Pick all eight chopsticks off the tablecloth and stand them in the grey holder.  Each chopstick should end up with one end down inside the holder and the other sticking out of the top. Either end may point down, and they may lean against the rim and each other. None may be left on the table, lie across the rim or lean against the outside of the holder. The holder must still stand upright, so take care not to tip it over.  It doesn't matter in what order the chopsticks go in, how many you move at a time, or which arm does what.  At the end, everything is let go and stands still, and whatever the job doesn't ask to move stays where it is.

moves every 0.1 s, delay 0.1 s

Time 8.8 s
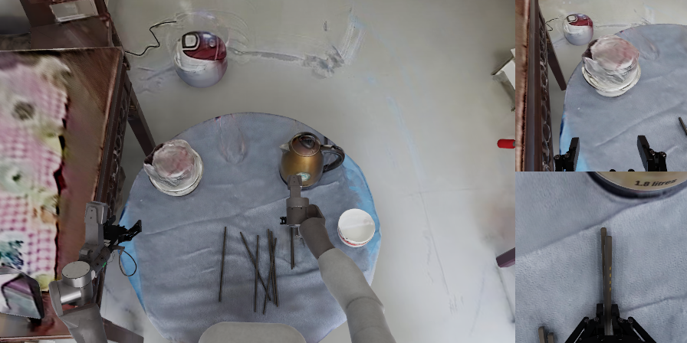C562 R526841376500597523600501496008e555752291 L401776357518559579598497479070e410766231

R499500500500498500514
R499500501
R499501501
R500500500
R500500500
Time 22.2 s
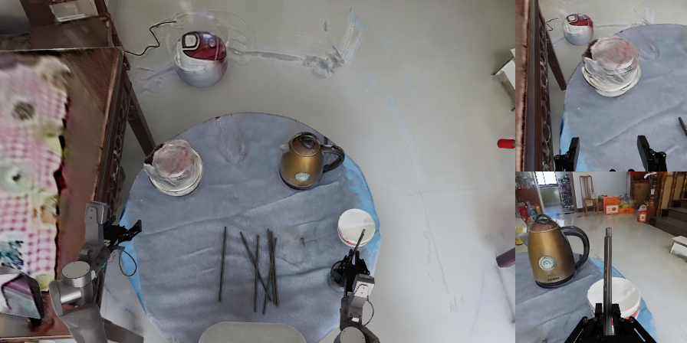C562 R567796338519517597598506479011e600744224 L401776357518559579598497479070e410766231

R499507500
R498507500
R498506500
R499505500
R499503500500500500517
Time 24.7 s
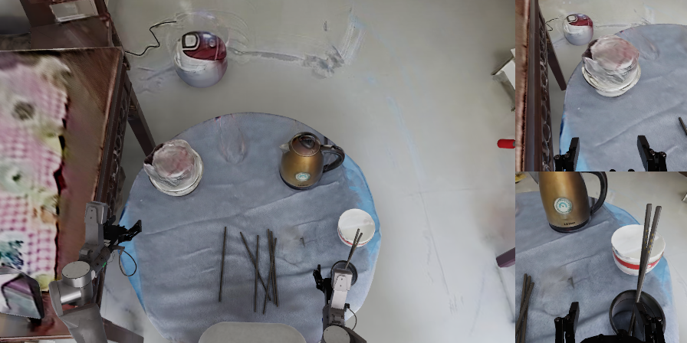C562 R549806327513553584598503482069e598745224 L401776357518559579598497479070e410766231

R469508512490499502500
R469509512489499502500
R469509512489499502500
R469509512490499501500e462526513
R469509512490500501500e458525512
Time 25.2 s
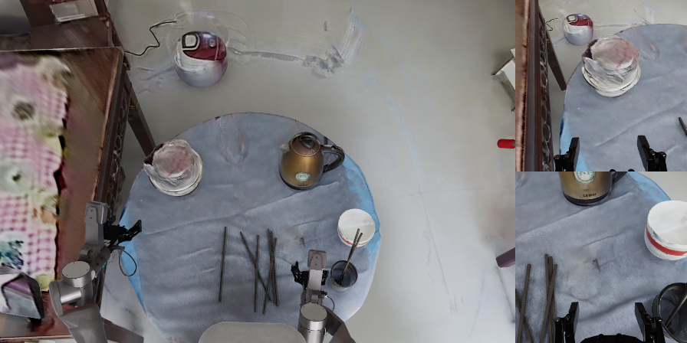C562 R533811331510570571599502485070e585757231 L401776357518559579598497479070e410766231

R470510511489501502500
R470509512489500502500
R470509513489499501500
R470510513489500501500e450513516
R471511512488500502500e447510515
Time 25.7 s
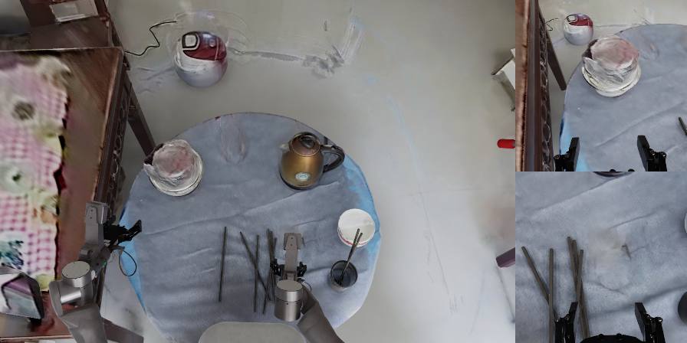C562 R518817335507583555599500486070e566767239 L401776357518559579598497479070e410766231

R471515509487500502500
R474516510488500501500
R484510507493500501500
R489511505493500501500
R491516503491500500500
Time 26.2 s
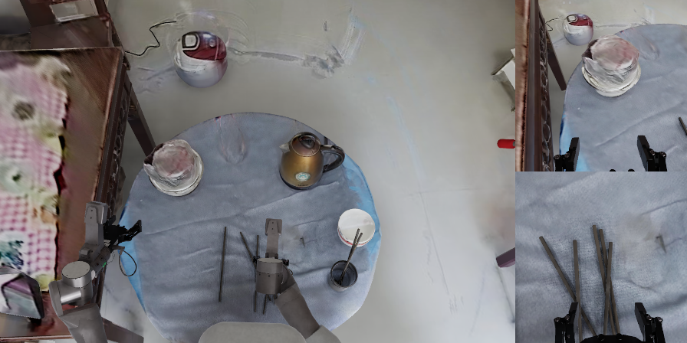C562 R506824339504592539599501487070e547769248 L401776357518559579598497479070e410766231

R491515504492500500500
R494510504495500501500
R497509502495500500500e503498515
R498510501496500500500e506498515
R502508502497500499500
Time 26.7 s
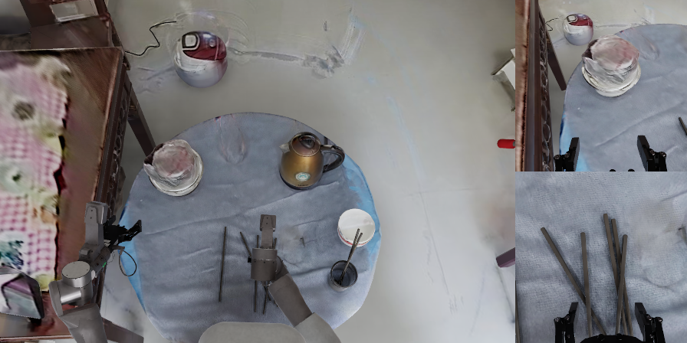C562 R502830340503596528599501488070e543768255 L401776357518559579598497479070e410766231

R501508500497500500500
R500508501497500500500
R499508501497500500500e506498511
R499507500497500500500e507498513
R503504501
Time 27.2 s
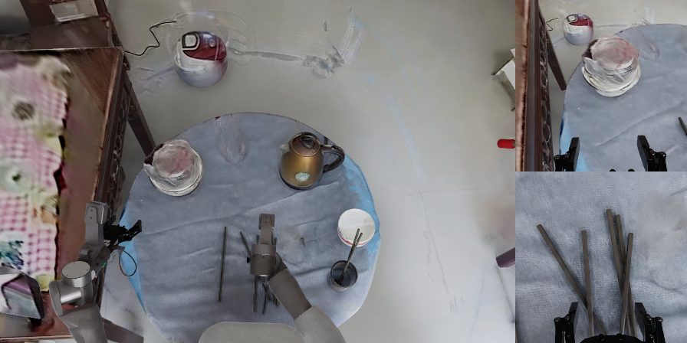C562 R501833340502597523599501488070e544768259 L401776357518559579598497479070e410766231

R503502501
hold
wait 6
R500506499
R499511498
R500510497
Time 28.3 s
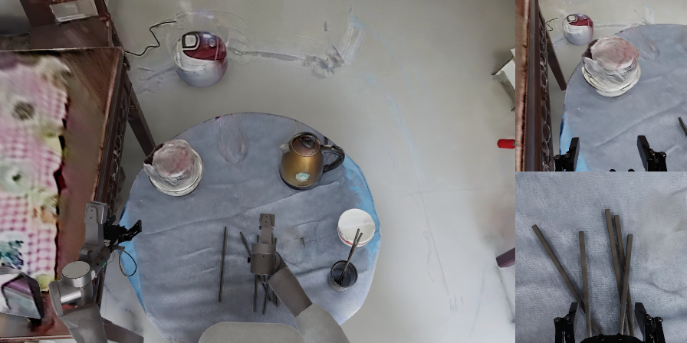C562 R501836340503597522599500488070e546767261 L401776357518559579598497479070e410766231

R500507499
R500506500e507499506
R500503500500499500484e508499506
R501500501500499500484
R500499501500499500473
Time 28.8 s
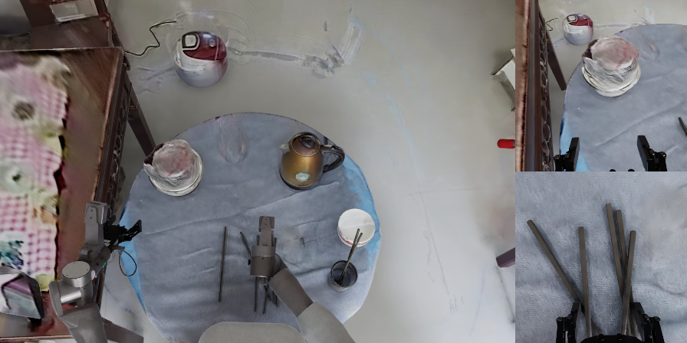C562 R501839339503597522599500488061e548767262 L401776357518559579598497479070e410766231

R500500500500500500482
R500501500500500500473
R500502500500500500482
R500502500500500500484
R500502500500500500493
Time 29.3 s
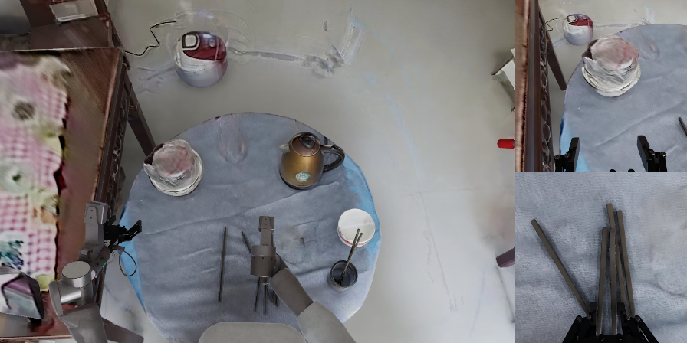C562 R501839339503598522599500489023e548767262 L401776357518559579598497479070e410766231

R500504500e505499505
R500506501e506498506
R501506501
R500504501
R500503500500500500483
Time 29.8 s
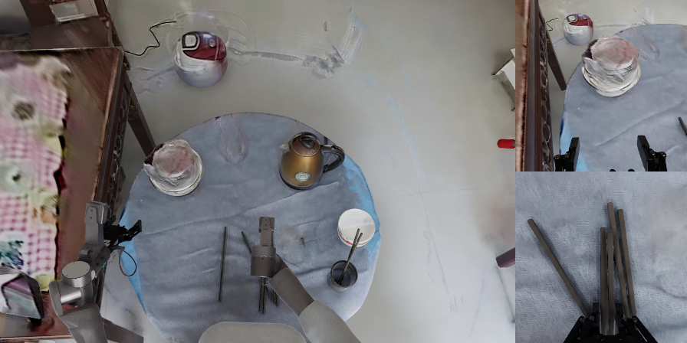C562 R501841340502597522599500489017e549766264 L401776357518559579598497479070e410766231

R501503499500500499483
R501502498500500499488
R501502498500500499488
R502502498500500500488
R502502498
R502502498
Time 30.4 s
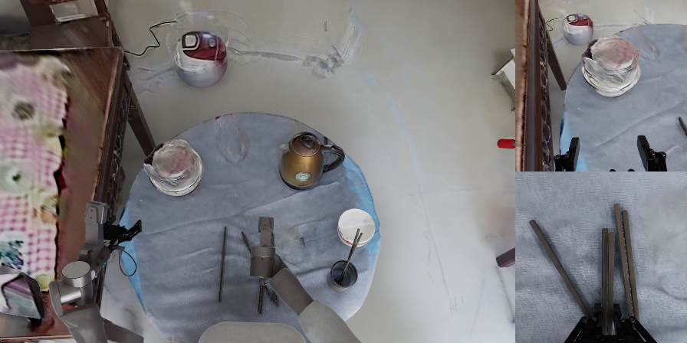C562 R501841340502597523599500489013e550767264 L401776357518559579598497479070e410766231

R501502498
R501502499
R501502499
R501502498
R501502498
R501502499
R504486500502500499490
R506470501504501499490
R510454505512501500490
R517448506518501500490
R523450503520501499490
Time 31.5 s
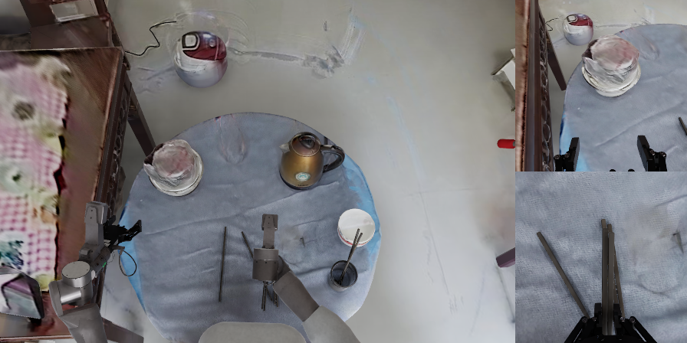C562 R505828342505594534599499487013e553767259 L401776357518559579598497479070e410766231

R524453501519502499490
R526456499519502498490e521499465
R527457499520501498490e520498462
R527460495519501499490
R530461494519502498490
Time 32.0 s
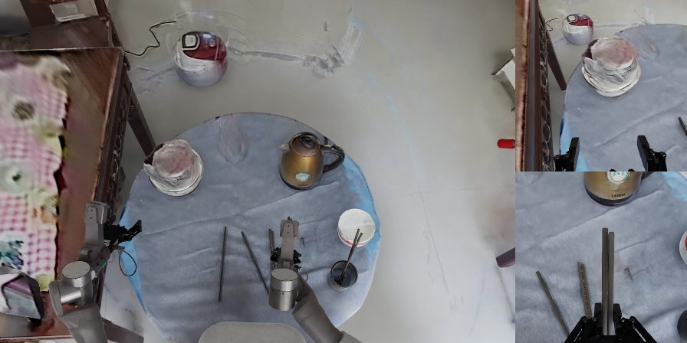C562 R519805344510576565599501484013e567767244 L401776357518559579598497479070e410766231

R529462493519501498490e529487467
R527463491518501498490e526485465
R530467489518502498490
R531467490519502497490
R533472489517501496490e529475473
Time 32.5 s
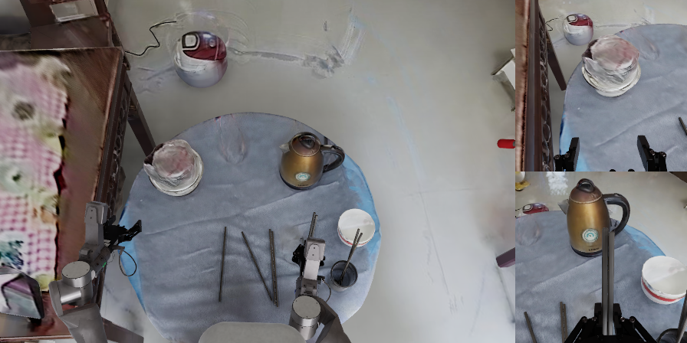C562 R535785341516548586598503480013e582759230 L401776357518559579598497479070e410766231

R532474489517501496490e525475473
R534480490515502497490
R531485493512501497490
R519492496507500498490
R516496498505500498490
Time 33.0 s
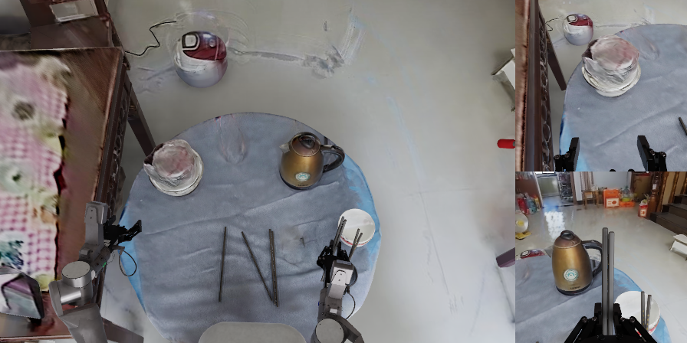C562 R550774338520522595597504478013e595748221 L401776357518559579598497479070e410766231

R518495500506501499490e505491491
R520495500505501499490e505491491
R514498499503501499490
R511499500503500499490
R510499501
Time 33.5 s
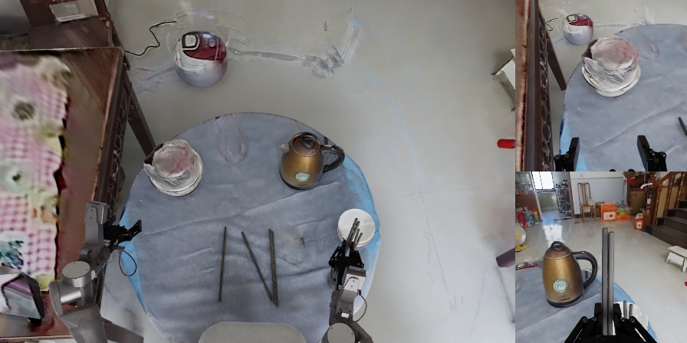C562 R558772337522514597597504477013e598743219 L401776357518559579598497479070e410766231

R509498502502500499490
R507498501
R506498501502500500490
R506498501
R507499501502500499490
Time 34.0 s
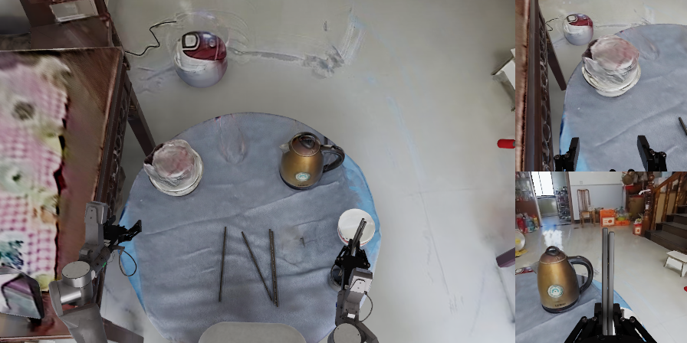C562 R563771338523510597597504477013e600741219 L401776357518559579598497479070e410766231

R505499501
hold
hold
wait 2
R499507500
R498515499
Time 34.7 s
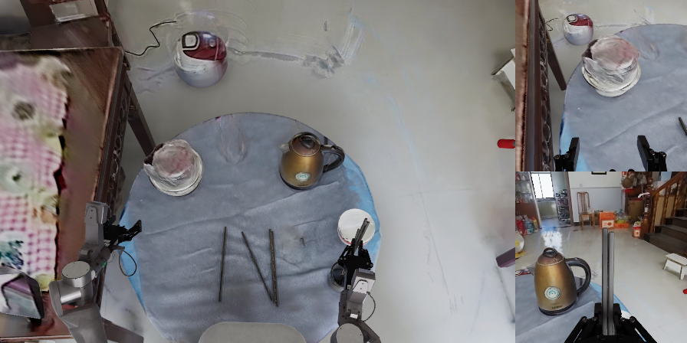C562 R564772338523509597597504477013e600741219 L401776357518559579598497479070e410766231

R498525498
R497529498
R497532498500499501490
R497530499
R499519500
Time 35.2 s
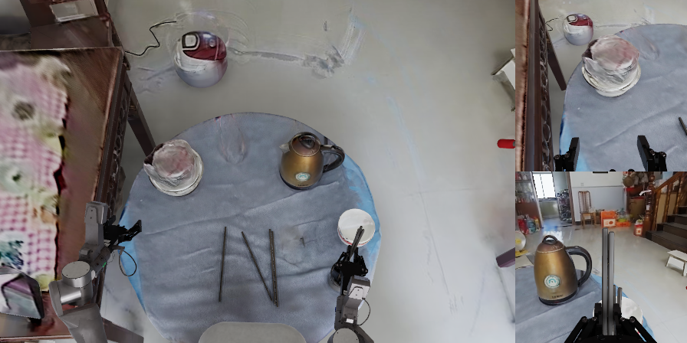C562 R563784337522509597597505478013e596745218 L401776357518559579598497479070e410766231

R499515500
R498515501
R498517500
R498511501
R499509501
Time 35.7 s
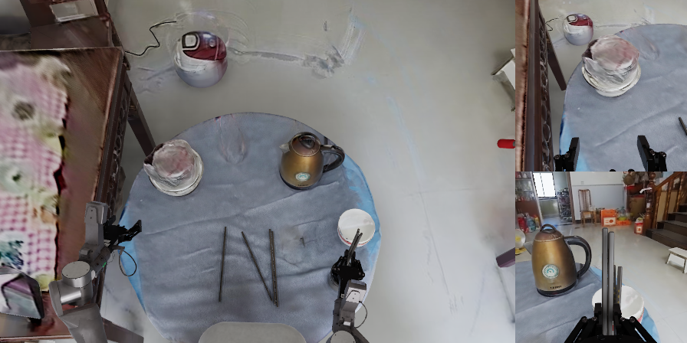C562 R563793337522509597597505478013e593748219 L401776357518559579598497479070e410766231

R499508501
R499508500
R498506501
R498506501
R498506501
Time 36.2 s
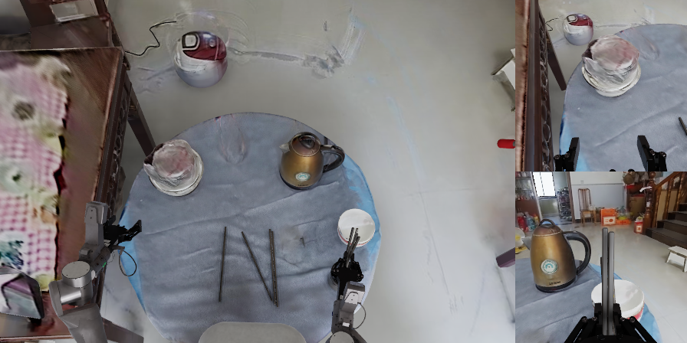C562 R563797336522509597597505478013e591750219 L401776357518559579598497479070e410766231

R498505501
R498502501500500500515
R498500501500500500515
R499500501500500500513
hold
